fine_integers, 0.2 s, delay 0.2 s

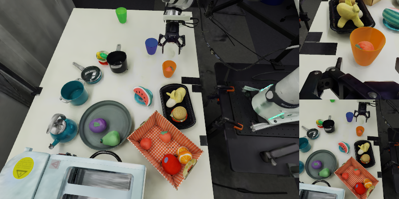R 463 -283 92, 0 86 -50, 100 0 1, 88. Camera 551 340 746, 2 -45 -89, -100 -5 0
46318,-28346,9232,-15796,-16004,-9220,8758

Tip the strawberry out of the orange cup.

47152,-28425,8421,-16023,-15683,-9255,8820
